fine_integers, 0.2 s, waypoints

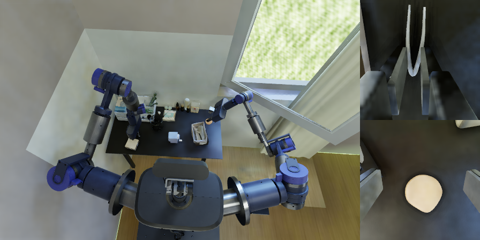R 580 -169 80, 11 46 -88, 97 -25 -1, 67. L 430 332 17, 1 2 -100, 98 -17 1, 11. Camera -174 -6 1301, 50 3 -86, 7 -100 0
57964,-16935,7952,-21970,-17035,-5532,6661,43047,33206,1740,-24003,-20134,-369,1061

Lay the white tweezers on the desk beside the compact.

58010,-17032,7120,-22096,-17102,-5544,6680,42963,33244,1686,-24007,-20137,-353,496
